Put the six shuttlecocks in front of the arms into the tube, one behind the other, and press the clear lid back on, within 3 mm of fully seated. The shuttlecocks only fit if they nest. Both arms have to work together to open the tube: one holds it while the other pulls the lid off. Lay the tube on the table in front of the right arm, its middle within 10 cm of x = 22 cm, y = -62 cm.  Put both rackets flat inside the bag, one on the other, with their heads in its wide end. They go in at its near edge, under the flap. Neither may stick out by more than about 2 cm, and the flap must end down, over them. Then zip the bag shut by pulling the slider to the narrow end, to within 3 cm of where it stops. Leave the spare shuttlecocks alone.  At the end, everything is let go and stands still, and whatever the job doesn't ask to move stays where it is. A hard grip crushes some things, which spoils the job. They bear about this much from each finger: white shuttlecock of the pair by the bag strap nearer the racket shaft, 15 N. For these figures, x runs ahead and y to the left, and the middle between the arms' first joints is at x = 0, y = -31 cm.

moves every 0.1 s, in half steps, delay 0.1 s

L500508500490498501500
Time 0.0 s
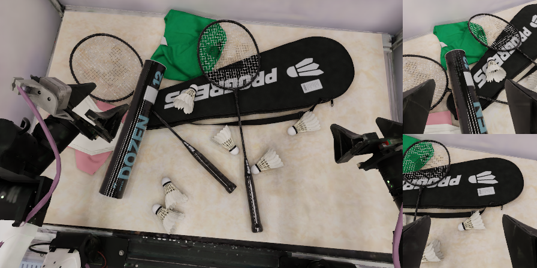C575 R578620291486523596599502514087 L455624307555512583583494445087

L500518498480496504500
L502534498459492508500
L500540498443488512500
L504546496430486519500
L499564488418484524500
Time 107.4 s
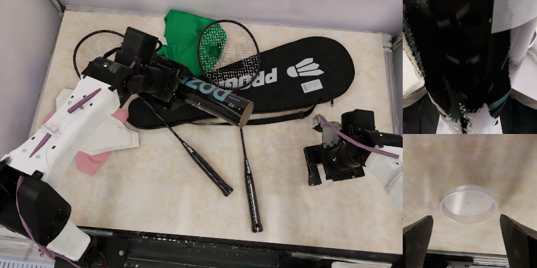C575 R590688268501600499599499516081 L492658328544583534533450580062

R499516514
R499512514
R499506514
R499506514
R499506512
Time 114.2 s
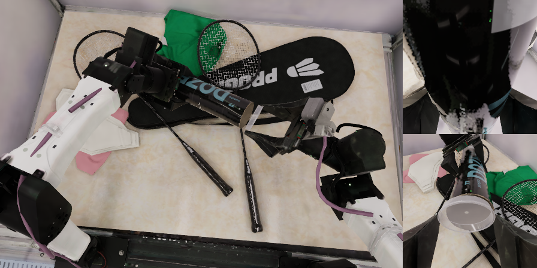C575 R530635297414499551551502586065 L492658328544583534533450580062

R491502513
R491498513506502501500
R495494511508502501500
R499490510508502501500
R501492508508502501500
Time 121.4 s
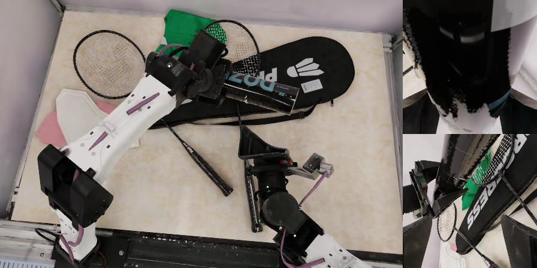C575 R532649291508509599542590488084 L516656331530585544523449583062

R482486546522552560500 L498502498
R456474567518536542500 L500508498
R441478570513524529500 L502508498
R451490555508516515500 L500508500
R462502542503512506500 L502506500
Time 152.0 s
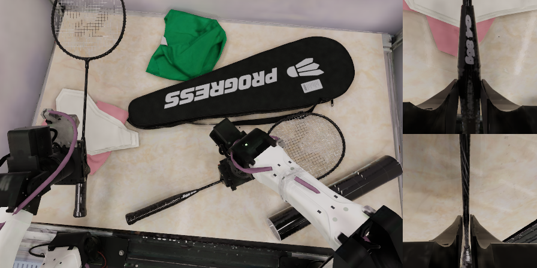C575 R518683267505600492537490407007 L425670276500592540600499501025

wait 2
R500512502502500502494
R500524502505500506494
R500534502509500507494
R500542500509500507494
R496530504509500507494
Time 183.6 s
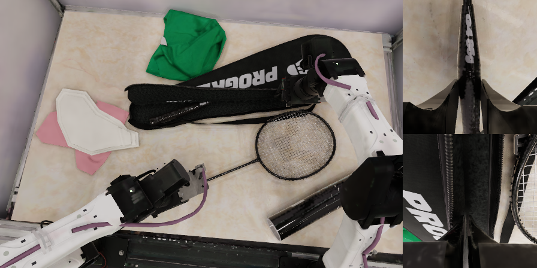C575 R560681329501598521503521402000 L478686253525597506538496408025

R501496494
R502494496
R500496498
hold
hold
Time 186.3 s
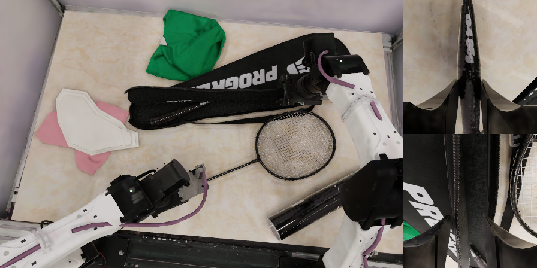C575 R560678329502598521503521402032 L478686253525597506538496408025

R502518504500498502473
R500518504
R500520498
R500520498
R500520498
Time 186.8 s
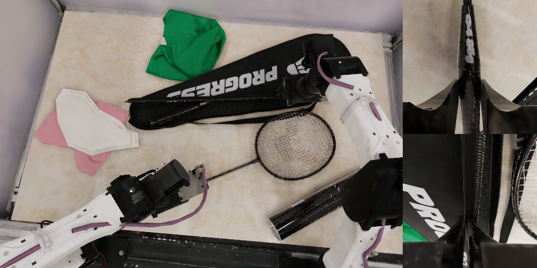C575 R560679329502597523503522403001 L478686253525597506538496408025

R498518498
R498518498
R498518498
R498518498
R498518498
R500518498
R500518498
R500518498
R498518498
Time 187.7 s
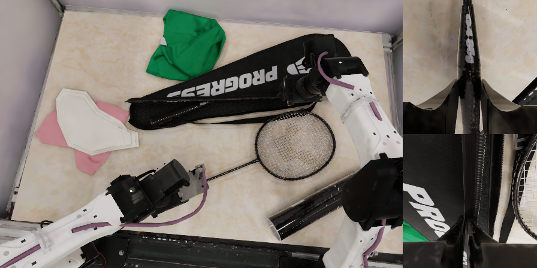C575 R560679329501597523504523403001 L478686253525597506538496408025

R498518498
R498516498
R498518498
R498518498
R498508498492500497499 L502498502
R498500498485500495499 L504498504502500498490
R498492500481500492499 L507498505
R502486500479502490499 L509496507
R502486498485502491499 L509496507
R502488496491500493499 L509496507
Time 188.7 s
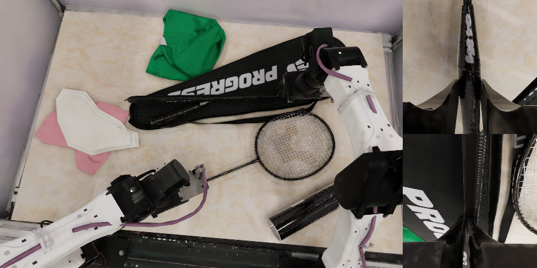C575 R560679330501599516504516401001 L478686253525597506538496408025

R502488496497500492499 L509494507
R502488498499500492499 L509494507504500496490
R502486500499500492499 L509494507504500496490
R502488500499500492499 L509494507504500496490
R502490498499500494499 L509494507504500496490
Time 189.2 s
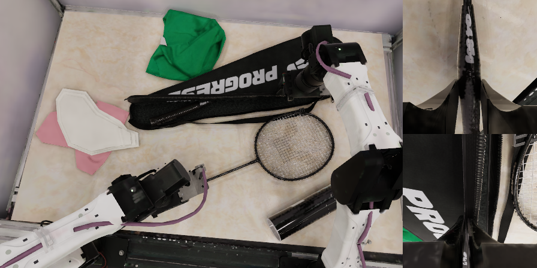C575 R559678330502599513504513401001 L478687253525597505538495408025

R502494498 L509494505
L507494505
L504494504
L504496504
L504496504
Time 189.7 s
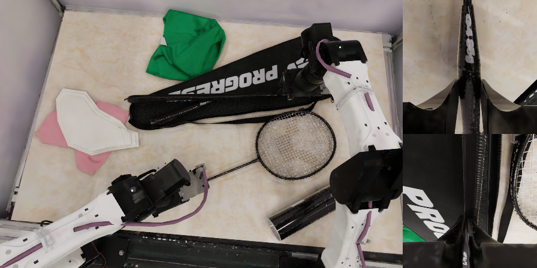C575 R559677330503599513504513401002 L479687254526596506538496408025

L502496502
L502496502
L502496502
L502496502
L502496502
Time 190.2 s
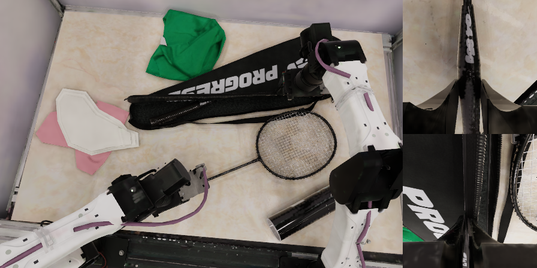C575 R559677330504599513504513401001 L479686254526596506538496408025

L502496502
L500496502
hold
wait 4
R502492500496502496499
R500484502489502495499
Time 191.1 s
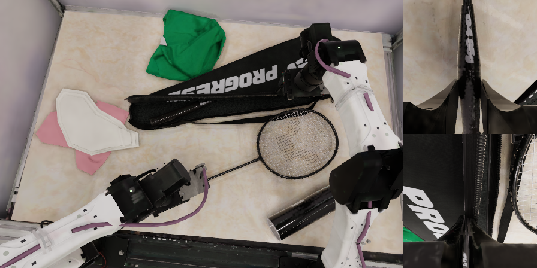C575 R559677330504599513504513401001 L479686254527596507538496408025

R500486502491500495499
R500498498492502497499
R499508494 L495500507500496500490
R498504498 L489502513500492500490
R498506500 L484500522500488500490
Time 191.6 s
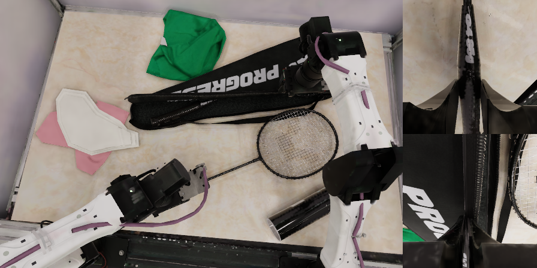C575 R560674330507599509505509400002 L479686254527596507539496408025

R498506500 L480500526500486500490
R498504502 L478500526500484500490
R498504502 L480500526500486500490
R498504502 L480500526500486500490
R498504502 L480500526500486500490
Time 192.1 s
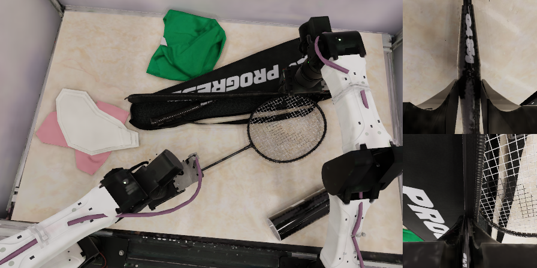C575 R560675330507599508504508400002 L476686259526596510547496412025

L478500524500486500490
L478502522500486500490
L483502516500490500490
L485502514500492500490
L485502512500492500490
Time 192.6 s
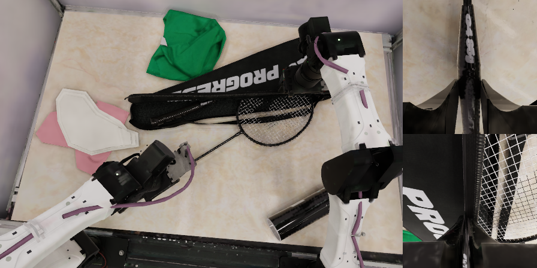C575 R560675330507599508504508400001 L473686263525596512554496416025

L483502514500490500490
L483502516500490500490
L483502514500490500490
L483502514500490500490
L489502509500492500490
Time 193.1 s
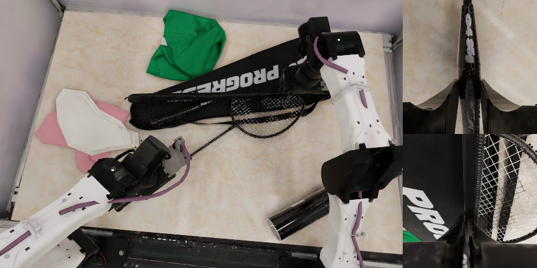C575 R560675330507599508504508400001 L470686266524596513559496419025

L493500507
L496500502
L496500502
L496502502
L496502502
L496500502
hold
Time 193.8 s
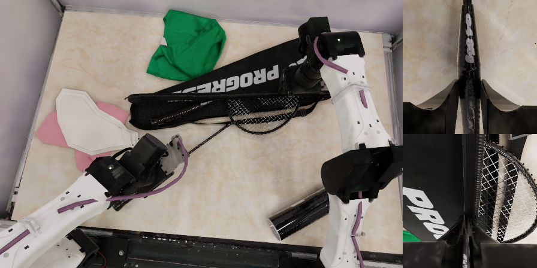C575 R560675330507599508504508400001 L469686267524596514560496420025

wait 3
L505500512500502500490
L511500525
L518500540500504500490
L525502550
L527504554500508500490
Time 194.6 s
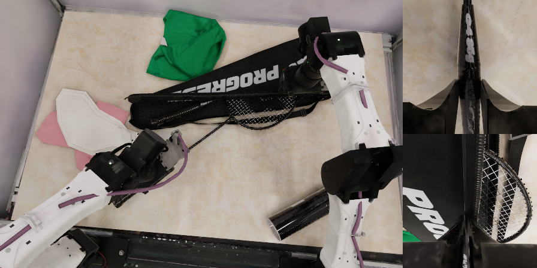C575 R560675330507599508504508400001 L469685269524596514561497421025

L527506552498510500490
L527506552498510500490
L527506552498510500490
L525508550498510500490
L525508550498510500490
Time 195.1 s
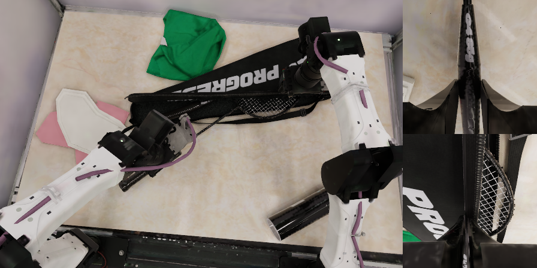C575 R560675330508599508504508400001 L474685280524596514560497420025

L527508550498510500490
L529508549498510500490
L534510543496510500490
L538512538496510500490
L542514536496510500490
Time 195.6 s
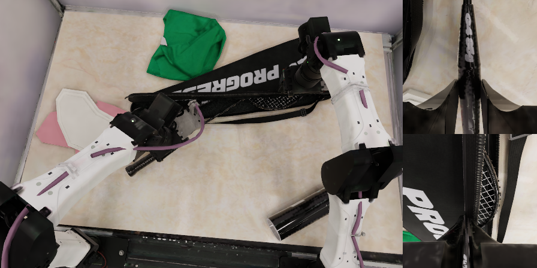C575 R560675330508599508504508400001 L479684290524596514557498418025

L543516532496508500490
L545516528494506503490
L547518526494506503490
L545518528494504503490
L545520526494504503490
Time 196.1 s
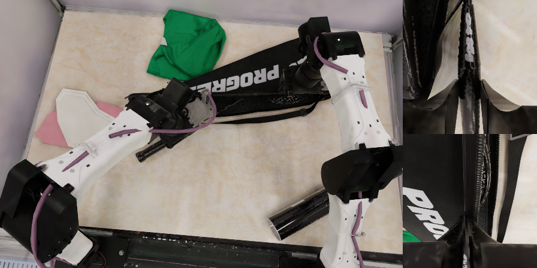C575 R560675330508599508504508400001 L486684298526596513553498415025

L543520524494502503490
L542520522494502503490
L531520513494500505490
L527520509494500505490
L523520508494500505490
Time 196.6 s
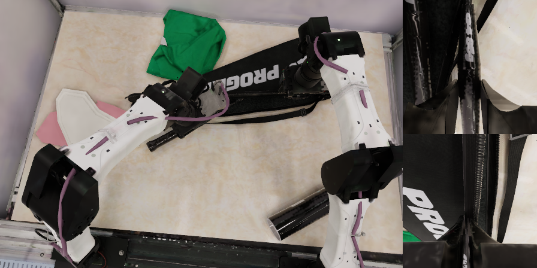C575 R560675331508599508504508400001 L493685305527596513550498414025

L523520508494500505490
L521522506494500505490
L519522504494498505490
L518522502494498505490
L519522504494498505490
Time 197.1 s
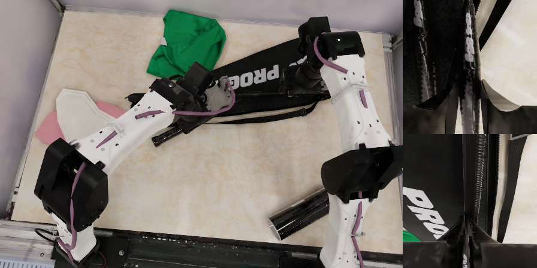C575 R560675331508599508504508400001 L497685308527596513549498413025

L519522504494498505490
L512522501494498505490
L508522495492498505490
L505522491492496505490
L505522489492498505490
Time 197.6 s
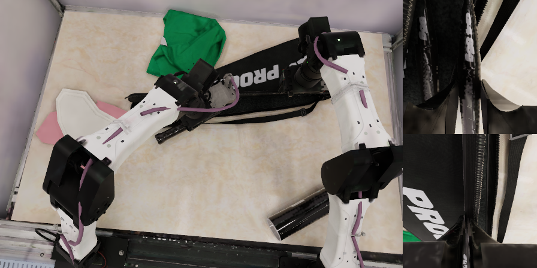C575 R560675331508599508504508400001 L499685309527596512548498412025

L505522489494498505490
L503524490494498505490
L501522492494496505490
L499518492494496505490
L497512492496496504490
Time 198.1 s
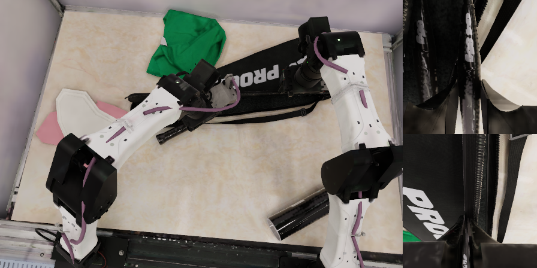C575 R560675331508599508504508400001 L500686309526596511548497413025

L495506494
L496500496
L494500497
L494500497
L494500497
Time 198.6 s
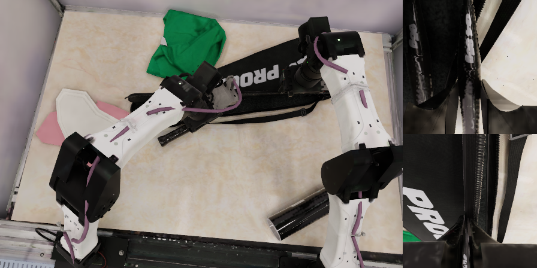C575 R560675331508599508504508400001 L500687308526596510549496413025

L496500496
L496500496
L496500496
L496500496
L496500496
L496500496
R500508498506498503499 L496500496
R502518498511498505499 L498500496
R504518498517500506499
R508506501523500506499
R508504503516500502523 L504498500
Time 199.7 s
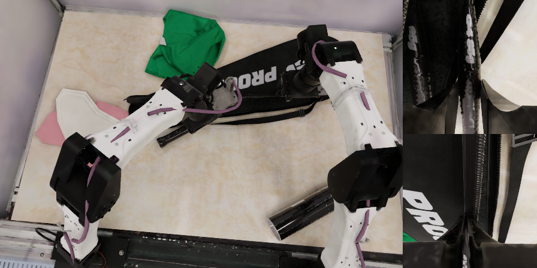C575 R559679329504599512504512401001 L499688308524597510550497413025

R509504505508500503523 L504498500
R509502507504500502520 L504498502
R514494515508500497500
R514494515508500495500
R514494515508500495500
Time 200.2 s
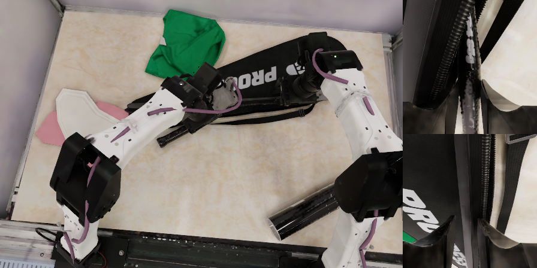C575 R558680328501599514504514401023 L499688308524597510550497413025

R515492513506500495500
R514490523508500497500
R515486533510500499500
R514460539512500499500
R512440541510500501500
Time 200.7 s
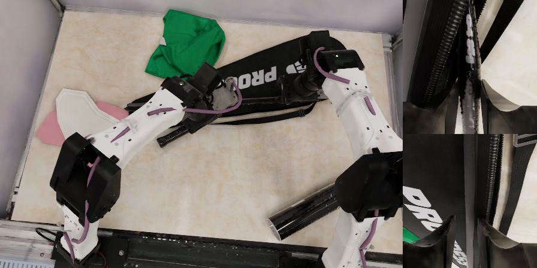C575 R558679330501598518505517402024 L499688308524597510550497413025

R505422532508496499495
R502416518504490498495
R496450517507470491483
R492488519511452485487
R487524527518434476485
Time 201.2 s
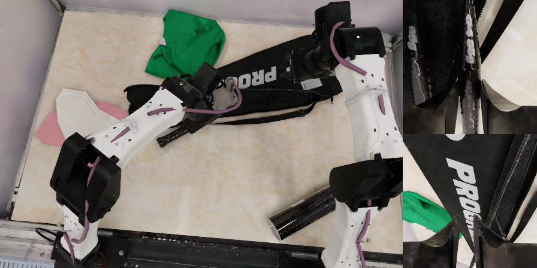C575 R559662340500595532512531406009 L499688308524597510550497413025

R484536546527424469500
R482530566539418466500
R477522577547414463500
R474514583552414459500
R472508585556414454500
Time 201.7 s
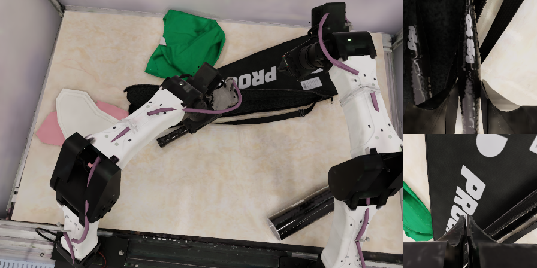C575 R559667346499590544554538425000 L499688308524597510550497413025

R472496585559416450500
R475482589563418448500
R477466589565422445500
R479450591569426443500
R478440587571432441500
